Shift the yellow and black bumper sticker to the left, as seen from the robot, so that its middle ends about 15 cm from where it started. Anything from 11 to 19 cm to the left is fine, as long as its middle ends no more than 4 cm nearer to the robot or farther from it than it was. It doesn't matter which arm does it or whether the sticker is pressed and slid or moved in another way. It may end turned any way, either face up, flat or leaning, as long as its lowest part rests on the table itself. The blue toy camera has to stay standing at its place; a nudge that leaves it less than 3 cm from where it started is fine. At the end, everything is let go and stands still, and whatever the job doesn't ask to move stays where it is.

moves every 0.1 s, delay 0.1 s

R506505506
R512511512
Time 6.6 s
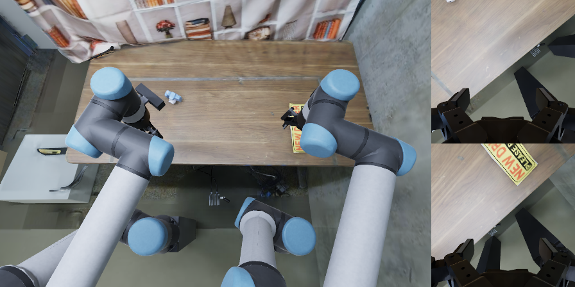C570 R569679323499600498573499432085 L443676324501600502576501435085

R526524524
R537536535
R548553545
R555565551501500500500
R558577553
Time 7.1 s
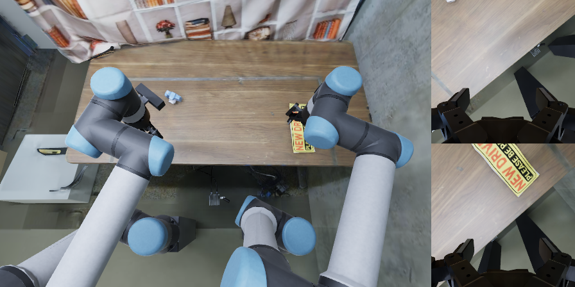C570 R579688333499600498573499432085 L443676324501600502576501435085

R558585553
R555593550
R552598547501500500500
R545598540
R539596535
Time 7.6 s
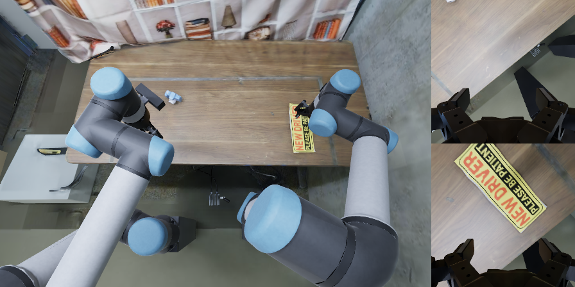C570 R595714349499600500573500432085 L443676324501600502576501435085

R529581526
R522566518
R513545511
R507528505
R503516501
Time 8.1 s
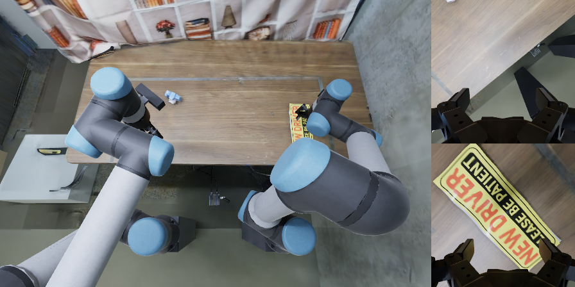C570 R603734357500600500573500432085 L443676324501600502576501435085

R501509499
R500506498
R499504498
R499503498
R499502498
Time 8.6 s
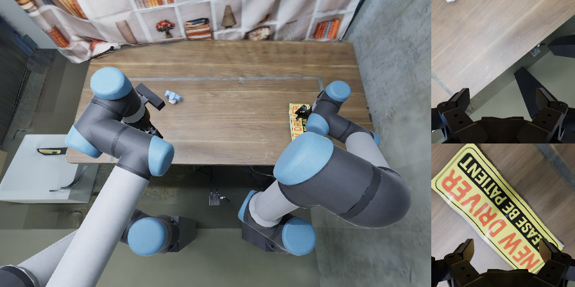C570 R603736357500600500573500432085 L443676324501600502576501435085

R499502498
R499501499
R499501499
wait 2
R500504500500500500460
R501507502500500500460
R502513505500500500460
R503517507
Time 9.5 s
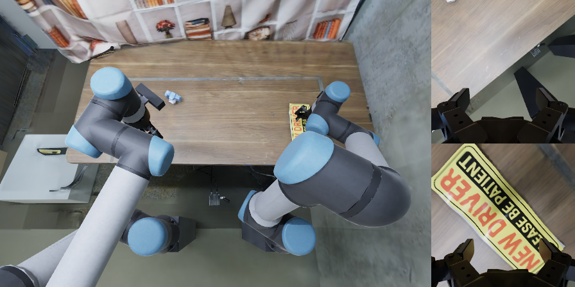C570 R604737357499600500573500432072 L443676324501600502576501435085

R504522509500500500460
R505526511500500499460
R505526511500500499460
R504526510500500499460
R503522508500500500465
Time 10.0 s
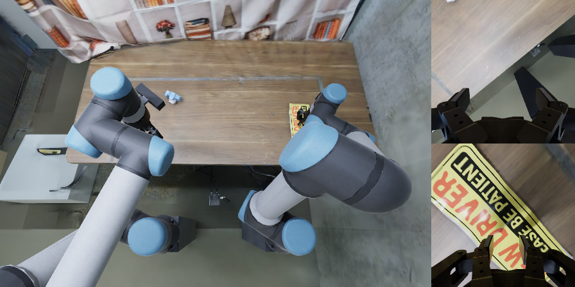C570 R605744359500600500573500432021 L443676324501600502576501435085

R502519505500500500479
R501514504500500500493
R500511503500500500495
R500509502
R500507501
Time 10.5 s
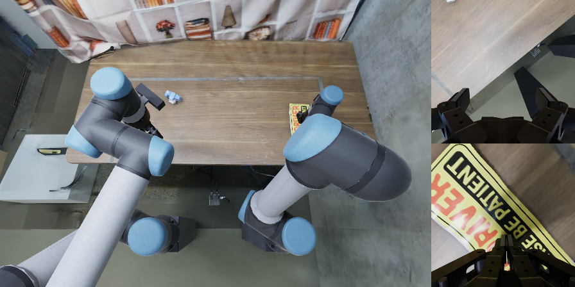C570 R605749360500600500573500432001 L443676324501600502576501435085

R494505501
R489503500
R477502500
R467502500
R455503499
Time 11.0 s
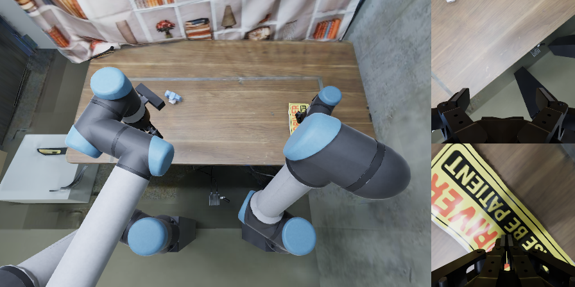C570 R603750361500600500573500432001 L443676324501600502576501435085

R446503499
R440503498
R437503498
R435503497
R435503497
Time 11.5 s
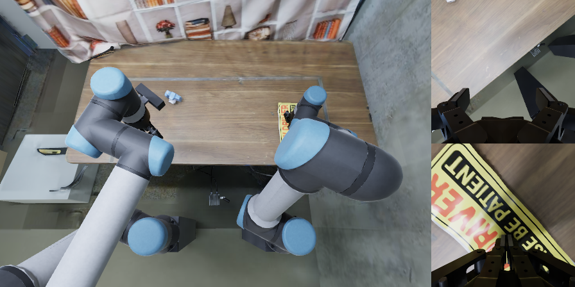C570 R588750362500600501573500431001 L443676324501600502576501435085

R438503497
R441503497
R451503497
R459503496
R472503496
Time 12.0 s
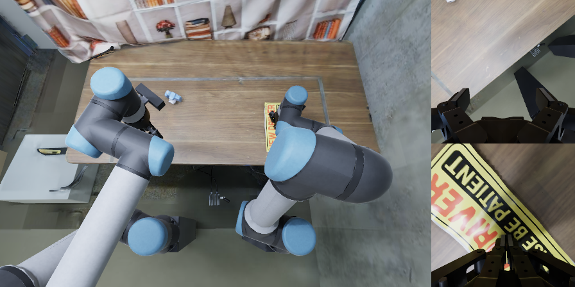C570 R572750362500600501573500431001 L443676324501600502576501435085

R481503496
R488503496
R492503496
R494502496
R495502496
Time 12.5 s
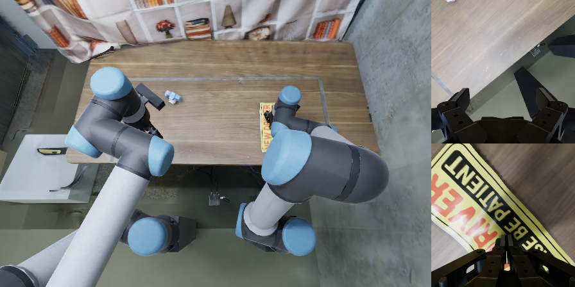C570 R568750362500600501573500431001 L443676324501600502576501435085

R495502496
R495502496
R495502496
R496502496
R496502496
R496502496
R496502496
R496502496
R496502496
R496494496499500500540
R496486496499500500540
R496469495499500500540
R497452496500500500540
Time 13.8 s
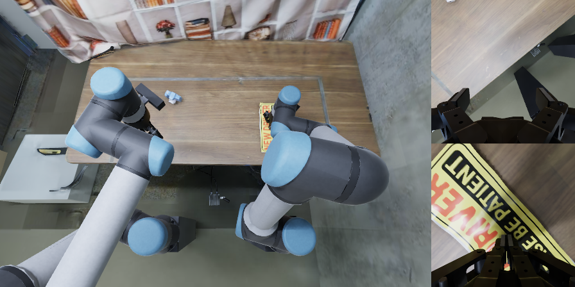C570 R568748361500600500573500431014 L443676324501600502576501435085

R498438492500500500540
R499428489501500500540
R499427484501500500540
R499430480501500500540
R499441481501500500534
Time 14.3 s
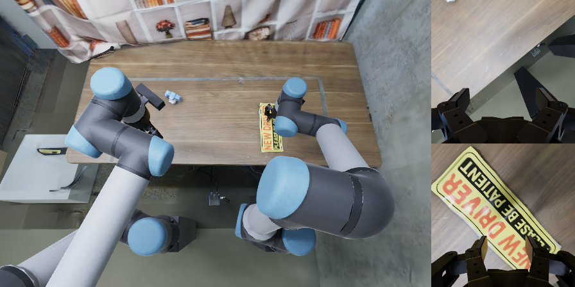C570 R567730357500600499573500431065 L443676324501600502576501435085

R500452483501500500520
R500467488500500500506
R500478493
R500487496
R501492499
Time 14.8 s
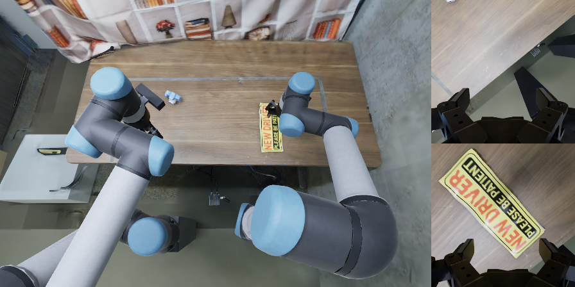C570 R567719353500600499573500431085 L443676324501600502576501435085

R501494500
R501495501
R501496501
R501496501
R501496501
R501496501
R501497501
R501497501
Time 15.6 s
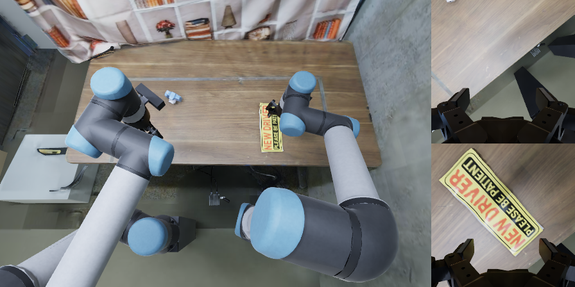C570 R567719353500600499573500431085 L443676324501600502576501435085

R500498501
hold
hold
hold
hold
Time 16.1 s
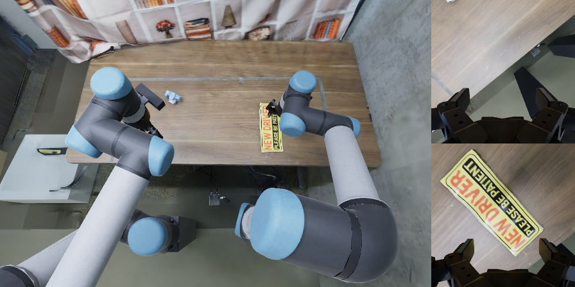C570 R567718353500600499573500431085 L443676324501600502576501435085

hold
hold
hold
hold
hold
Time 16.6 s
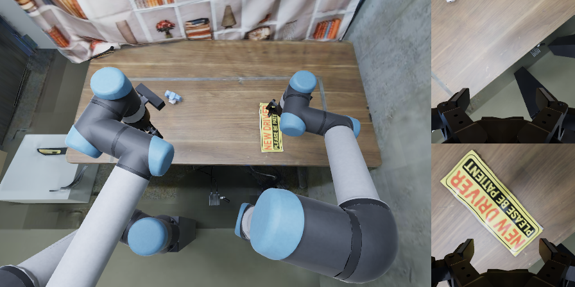C570 R567718353500600499573500431085 L443676324501600502576501435085

hold
hold
hold
hold
hold
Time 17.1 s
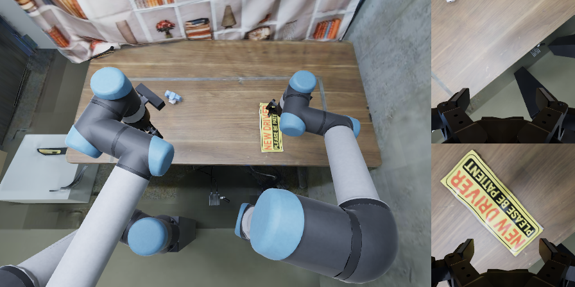C570 R567718353500600499573500431085 L443676324501600502576501435085

done
